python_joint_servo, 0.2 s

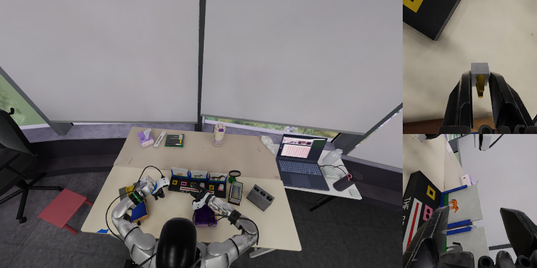R joints -54 -64 65 -12 -4 -12 -6, 318 -1 153, 49 86 -11, 36 -8 93, 54. L joints -65 65 -49 -3 -28 67 -67, 290 164 84, 2 -36 -93, -84 -51 18, 17. Camera -56 -62 1019, 67 3 -74, 8 -100 3
right.servo_j([-0.944, -1.114, 1.137, -0.211, -0.069, -0.213, -0.113])
right.gripper.move(0.054)
left.servo_j([-1.135, 1.128, -0.851, -0.047, -0.488, 1.164, -1.166])
left.gripper.move(0.017)

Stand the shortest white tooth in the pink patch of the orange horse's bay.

right.servo_j([-0.950, -1.124, 1.125, -0.203, -0.057, -0.211, -0.113])
right.gripper.move(0.055)
left.servo_j([-1.124, 1.018, -0.699, 0.060, -0.573, 1.065, -1.142])
left.gripper.move(0.000)
